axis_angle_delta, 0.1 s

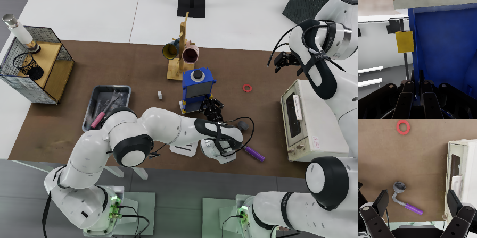R 534 -420 319, 2 4 -100, -9 -100 -4, 87. L 517 -109 124, 96 29 4, -29 96 6, 7. Camera -40 12 1045, 41 1 -91, 6 -100 1

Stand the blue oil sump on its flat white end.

right gripper: 8.7
left position: 0.0 -0.2 -1.5; rotation: 0.90 0.44 0.04 0.8; gripper: 0.0
